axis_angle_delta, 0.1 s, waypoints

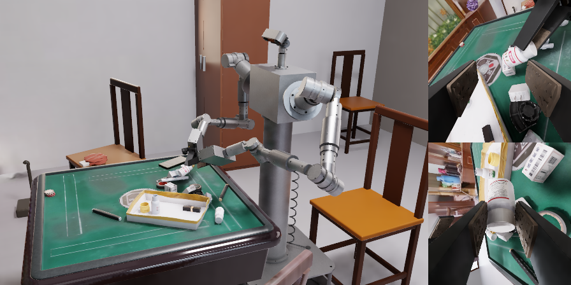R 412 11 119, 53 68 -50, -20 -47 -86, 28. L 406 100 161, 60 -65 -47, -80 -41 -44, 52. Camera 902 1674 862, -33 -88 -34, -94 35 0

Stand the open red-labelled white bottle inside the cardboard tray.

right position: 0.2 0.2 1.1; rotation: 0.59 0.76 -0.28 27.3; gripper: 2.1
left position: -0.3 -1.3 -0.5; rotation: 0.44 -0.63 -0.65 3.2; gripper: 5.3
